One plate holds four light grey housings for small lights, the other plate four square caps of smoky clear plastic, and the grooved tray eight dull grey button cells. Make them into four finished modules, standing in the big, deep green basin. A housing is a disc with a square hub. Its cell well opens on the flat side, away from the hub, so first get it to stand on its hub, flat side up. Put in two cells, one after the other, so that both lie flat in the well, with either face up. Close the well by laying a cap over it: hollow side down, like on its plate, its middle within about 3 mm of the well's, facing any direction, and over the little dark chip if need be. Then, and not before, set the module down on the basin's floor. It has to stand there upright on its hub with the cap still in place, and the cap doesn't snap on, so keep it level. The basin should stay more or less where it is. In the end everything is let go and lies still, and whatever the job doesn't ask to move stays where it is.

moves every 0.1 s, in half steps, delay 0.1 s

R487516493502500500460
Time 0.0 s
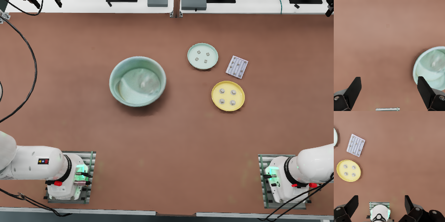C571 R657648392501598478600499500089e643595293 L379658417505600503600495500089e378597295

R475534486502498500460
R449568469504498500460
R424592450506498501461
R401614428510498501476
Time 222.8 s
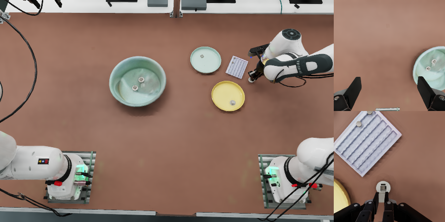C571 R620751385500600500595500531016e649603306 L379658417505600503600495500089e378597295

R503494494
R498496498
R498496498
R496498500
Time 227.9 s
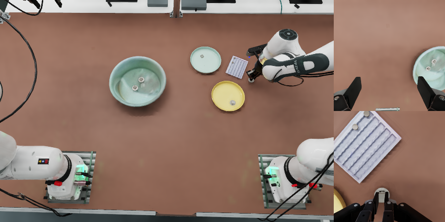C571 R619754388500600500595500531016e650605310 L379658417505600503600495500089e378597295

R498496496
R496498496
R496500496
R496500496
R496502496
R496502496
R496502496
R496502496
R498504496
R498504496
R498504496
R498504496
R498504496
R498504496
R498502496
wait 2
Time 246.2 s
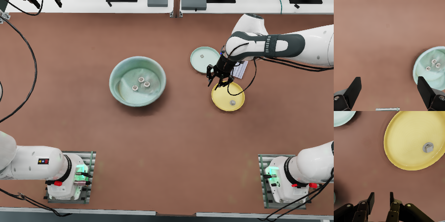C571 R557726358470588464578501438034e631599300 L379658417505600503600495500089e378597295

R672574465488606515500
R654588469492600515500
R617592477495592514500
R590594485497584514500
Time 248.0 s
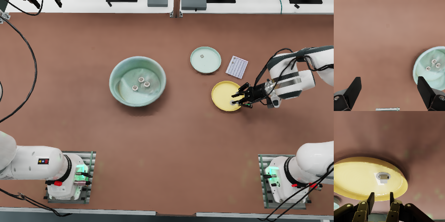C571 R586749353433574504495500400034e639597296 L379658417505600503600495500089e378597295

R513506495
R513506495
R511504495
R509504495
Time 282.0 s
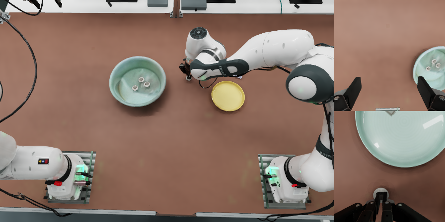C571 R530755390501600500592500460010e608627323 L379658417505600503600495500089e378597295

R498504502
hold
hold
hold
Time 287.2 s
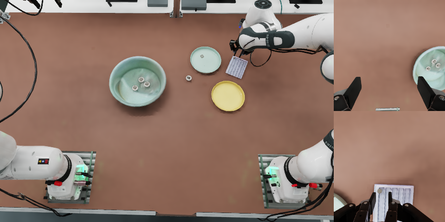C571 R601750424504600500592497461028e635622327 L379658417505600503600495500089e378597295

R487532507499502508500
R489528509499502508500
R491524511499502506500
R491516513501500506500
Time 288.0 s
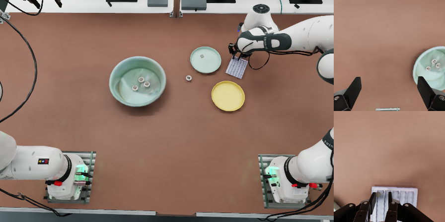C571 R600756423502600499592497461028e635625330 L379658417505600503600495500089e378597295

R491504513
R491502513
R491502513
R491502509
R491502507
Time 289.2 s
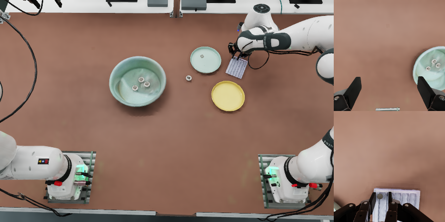C571 R600757424501600500592499461028e635626330 L379658417505600503600495500089e378597295

R496500502
R496500502
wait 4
R498502502
hold
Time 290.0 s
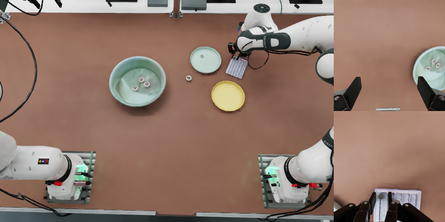C571 R599757424500600500592500460028e635626330 L379658417505600503600495500089e378597295

hold
hold
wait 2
R500500500500500500472
R500500500500500500472
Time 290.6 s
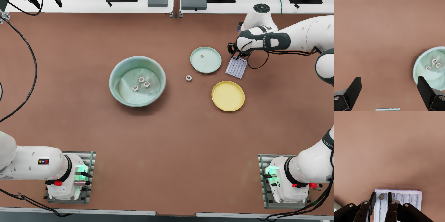C571 R599757424500600500592500460028e635626330 L379658417505600503600495500089e378597295

R500500500500500500473
R500502498500500500487
R500502498500500500490
R500502498500500500490
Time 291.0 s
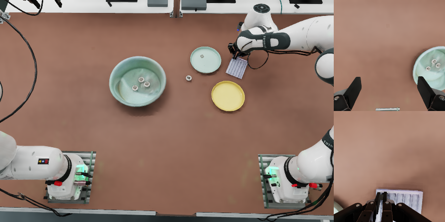C571 R599757425500600500592500460010e635626330 L379658417505600503600495500089e378597295

R500502498500500500490
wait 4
R498480498
R496458496
R456442476
R418430452
R373438423
R347452397
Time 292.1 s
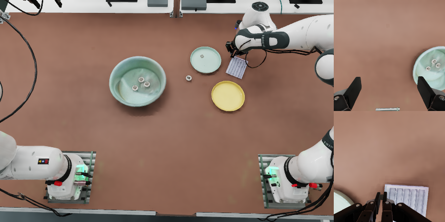C571 R592753424498600501592502462010e632625329 L379658417505600503600495500089e378597295

R339466384496504496490
R343476382496504496490
R348480387498506496490
R354482393498506496490
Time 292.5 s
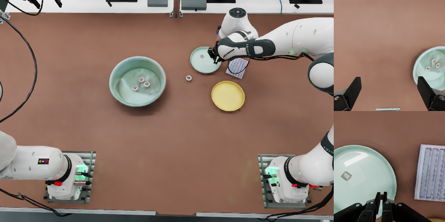C571 R565750410498600500593502462010e622621324 L379658417505600503600495500089e378597295

R359482400500506496490
R365482406500504496490
R383484422500504496490
R398488438500504496490
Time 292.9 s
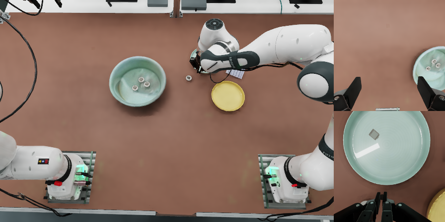C571 R540750394498600500593502462010e612621320 L379658417505600503600495500089e378597295

R431502461501504494490
R458518480501506494490
R484520496501506494490
R501514508501506494490
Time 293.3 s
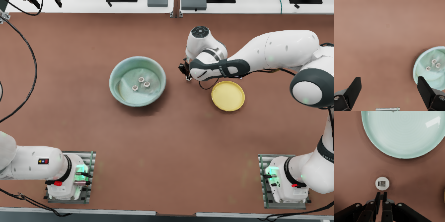C571 R528750386498600499593502462010e607622318 L379658417505600503600495500089e378597295

R507504515503504494490
R509496515505504494490
R507492513505504494490
R507492509505502494490
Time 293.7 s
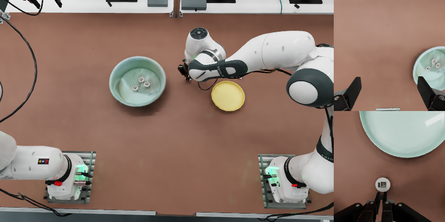C571 R527752386498600498592501461010e606624319 L379658417505600503600495500089e378597295

R507492509505502494490
R507492509505502494490
R507492509505502494490
R507492509505502494490
R505492507
R504494502
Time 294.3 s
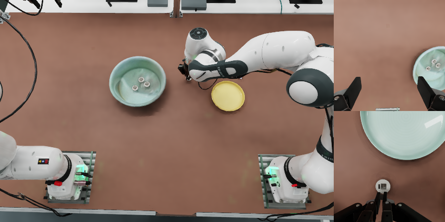C571 R528752387499600500592501461010e606624319 L379658417505600503600495500089e378597295

R502496498
R500496496
R500496496
R500498496
R500498496
R500498496
R500498496
R500498496
R500498496
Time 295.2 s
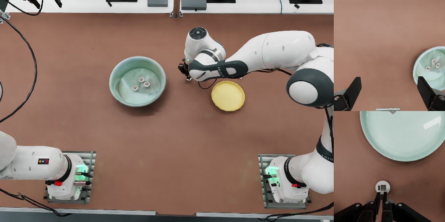C571 R528752388500600501592500461010e606624319 L379658417505600503600495500089e378597295

R500498496
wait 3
R504504504
R505510511
R508516517
R510522521
R510522521
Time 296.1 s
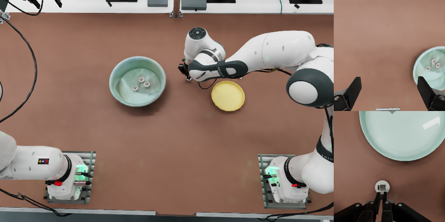C571 R529752388501600501592499461010e606624319 L379658417505600503600495500089e378597295

R506522517
R503516512
R501512510
R501510510
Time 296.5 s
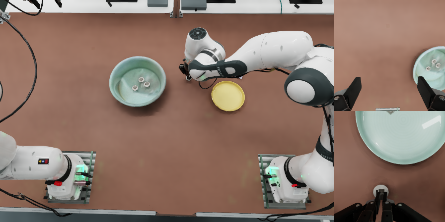C571 R530754389501600500592499460010e606626321 L379658417505600503600495500089e378597295

R501508510
R499508508
R499506508
R499506508
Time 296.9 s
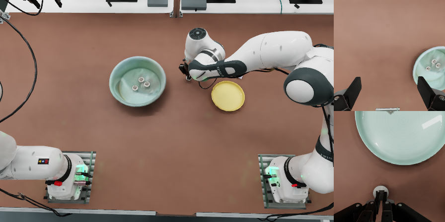C571 R530755389501600500592499460010e606626321 L379658417505600503600495500089e378597295

R499506508
R499506506
R499506506
R499506506
R499506506
R499506506
R499504506
R499504506
R500502504
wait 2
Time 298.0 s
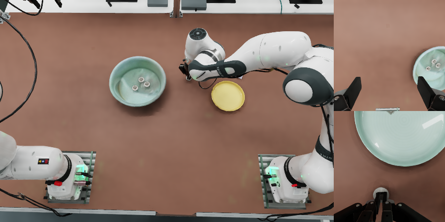C571 R530756390501600500592499460010e605627321 L379658417505600503600495500089e378597295

hold
R500498502500498502518
R500500502500500502518
R500500500498500502518
R500500498498500500510
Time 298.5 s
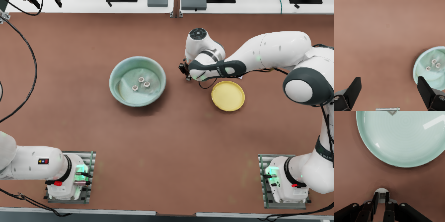C571 R530755390501600501592500461023e605627321 L379658417505600503600495500089e378597295

hold
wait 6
R500480498498490500500
R500460500498478500500
R519452534498462502500
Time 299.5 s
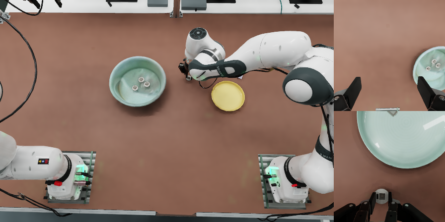C571 R530755391501600500593499463028e606627322 L379658417505600503600495500089e378597295

R540448566500452502500
R568458607500444502500
R583472633500438500500
R581490639500434500505
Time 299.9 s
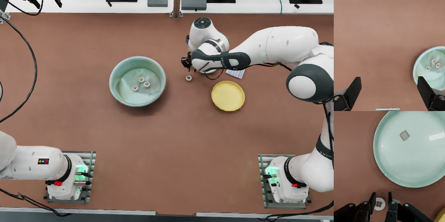C571 R536749401501600500599499488028e609628324 L379658417505600503600495500089e378597295

R569504637500432502505
R551516620500434502505
R538522604500438502500
R521530574500446500500
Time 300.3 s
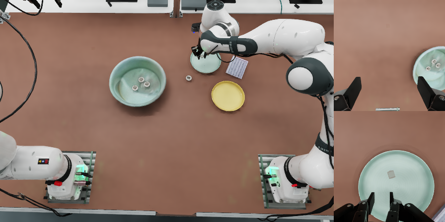C571 R549748420500600500597500523033e615635331 L379658417505600503600495500089e378597295

R507534551500454500500
R495526528500470500500
R491514513502482500500
R491502507502492500500
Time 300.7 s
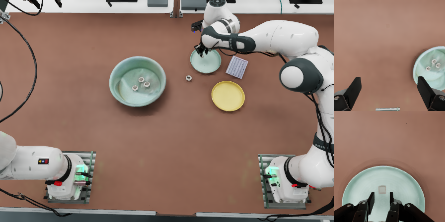C571 R551752427500600499590500543033e615644335 L379658417505600503600495500089e378597295

R493494505
R496492504
R496492504
R498494502
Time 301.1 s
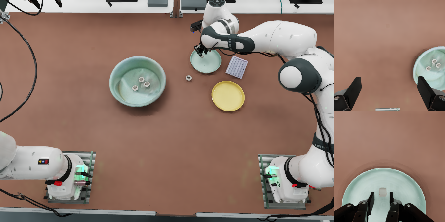C571 R551753428500600499589501545033e615645335 L379658417505600503600495500089e378597295

R498496500
R498496500
R498496500
R498496500
R498496500
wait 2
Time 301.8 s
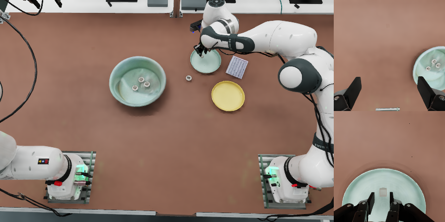C571 R551752428500600500589500546033e615645335 L379658417505600503600495500089e378597295

hold
hold
hold
hold
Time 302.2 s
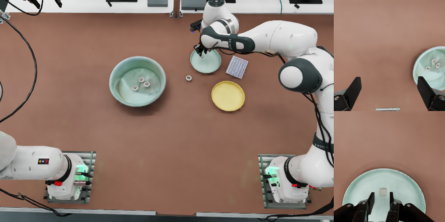C571 R551752428500600500589500546033e615645335 L379658417505600503600495500089e378597295

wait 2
R500510498500498500500
R500518498500496500500
R500526498
R500532500
R498530502
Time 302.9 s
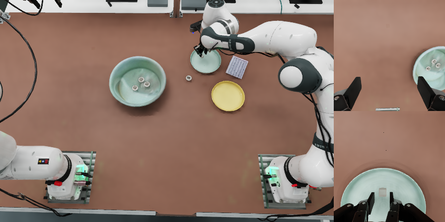C571 R551754428501600500589500546033e615645335 L379658417505600503600495500089e378597295

R496526504
R495518508
R495514510
R495508512
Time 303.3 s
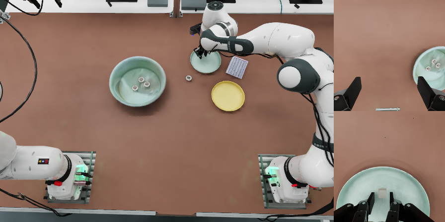C571 R551757427501600498589500546033e615647336 L379658417505600503600495500089e378597295

R495506512
R495506512
R495506512
R495506512
R497506510
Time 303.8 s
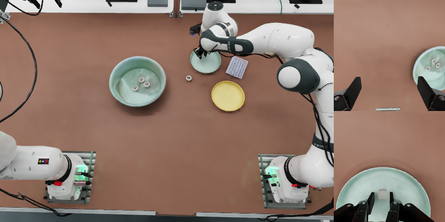C571 R551757427500600499589500547033e615647336 L379658417505600503600495500089e378597295

R499504508
R502502504
hold
hold
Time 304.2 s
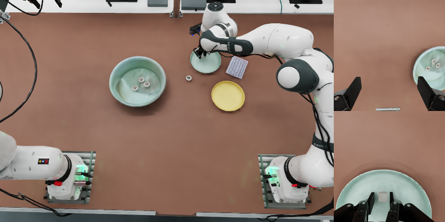C571 R550758428500600500588501547033e615648336 L379658417505600503600495500089e378597295

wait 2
R502500502500498498471
R502500502500498500471
R500500500500500500471
R498500500500500500487
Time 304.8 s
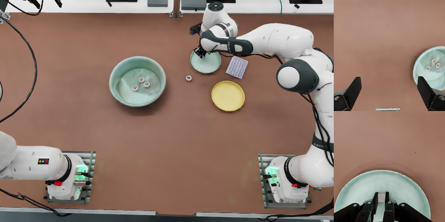C571 R551758428500600500588500548017e615648336 L379658417505600503600495500089e378597295

R498500500500500500489
R498500500500500500489
R498500500500500500489
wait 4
R498478498
R496458496
R482438462
R469420425
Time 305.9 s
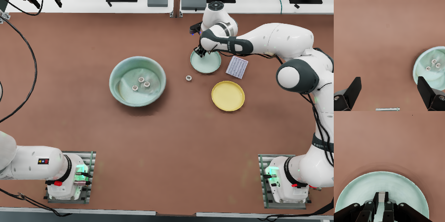C571 R550756429499600501588500548016e615647336 L379658417505600503600495500089e378597295

R450428371
R440442329496504498490
R440464309496504498490
R449480306496506496490
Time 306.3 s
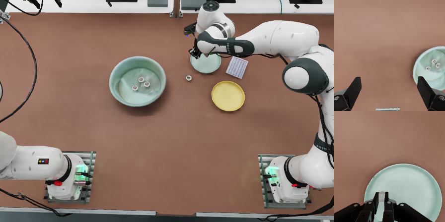C571 R540748417498600502587500550016e613637331 L379658417505600503600495500089e378597295

R467492326496506498490
R478500351496506498490
R495510391496508498490
R506518422496508498490
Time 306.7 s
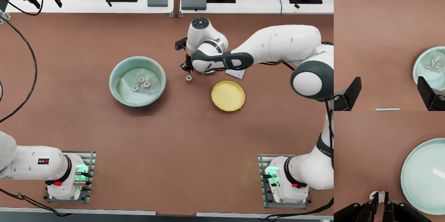C571 R530748395499600501586500551016e611627325 L379658417505600503600495500089e378597295

R513512451498508500490
R517506470498508500490
R518496478500506498490
R518492482500506498490
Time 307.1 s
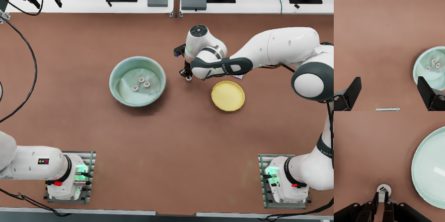C571 R529751390499600500586501550016e610626323 L379658417505600503600495500089e378597295

R518490482500506498490
R518490482500506498490
R518492482500506498490
R518490482500506498490
R518490482500506498490
R518492482500506498490
R518492482500506498490
R518492482500506498490
R518490482500506498490
R518490482500506498490
R518490482498506498490
R516492483
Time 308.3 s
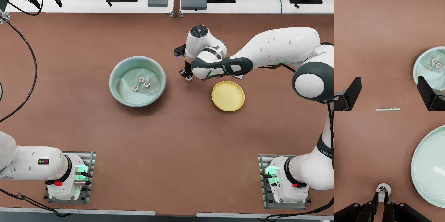C571 R529751389499600500587500550016e610626323 L379658417505600503600495500089e378597295

R515494485
R515494485
R514494483
R514494483
R512494485
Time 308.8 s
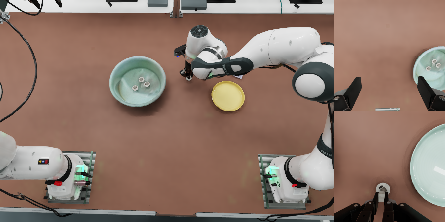C571 R530751389500600500587500549016e611625323 L379658417505600503600495500089e378597295

R511494487
R511494487
R511494487
R509494487
R507500495
R502508500
R497512508
R493518511
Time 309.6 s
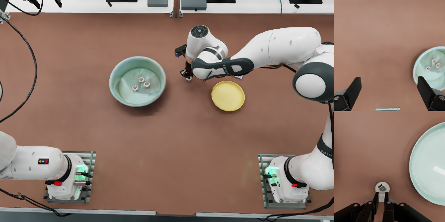C571 R531751389500600501587500549016e611625323 L379658417505600503600495500089e378597295

R489520511
R487522509
R487520505
R488518503
